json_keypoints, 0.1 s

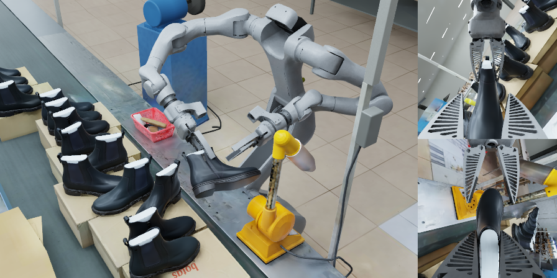R 483 205 317, -13 84 -53, 15 55 82, 47. L 400 230 319, 98 5 -21, -15 -54 -83, 90. Camera 1226 1317 1312, -46 -69 -56, -83 55 0
{"right": {"points": [498.4, 104.2, 380.6, 478.3, 186.2, 289.0, 488.0, 222.9, 344.2]}, "left": {"points": [282.8, 223.8, 344.3, 391.7, 200.4, 273.3, 408.2, 259.8, 365.0]}}

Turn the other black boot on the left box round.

{"right": {"points": [499.1, 104.6, 381.8, 482.3, 198.9, 308.4, 486.0, 212.3, 329.0]}, "left": {"points": [282.8, 223.8, 344.3, 391.7, 200.6, 273.6, 408.1, 259.7, 364.7]}}
